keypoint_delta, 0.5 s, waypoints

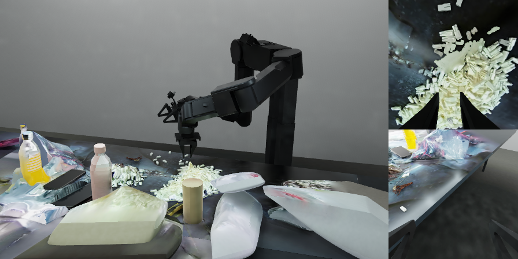R -161 685 2049, -87 39 -31, -34 -2 94, 99. L -30 715 1642, -3 100 3, 99 2 16, 27. Camera 811, 0 34 94, 100 0 0

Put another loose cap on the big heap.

R501501498 L494546633512499482503501514
